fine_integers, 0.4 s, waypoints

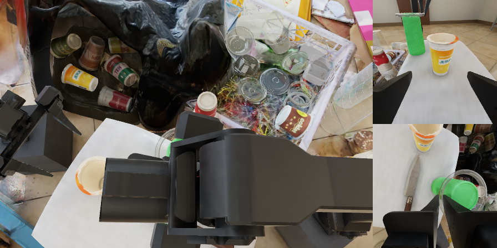R -46 -47 416, 19 25 -95, 98 5 21, 5. L -44 183 344, -20 -93 -31, -98 21 -1, 86. Camera -119 -71 860, 35 8 -93, 26 -97 2
-4642,-4671,41584,-20815,-22539,-4901,466,-4358,18319,34444,12485,-15558,9163,8600

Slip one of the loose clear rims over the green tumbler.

-4898,-4659,40074,-20944,-22722,-4717,1586,-4358,18344,34449,12488,-15569,9163,8600
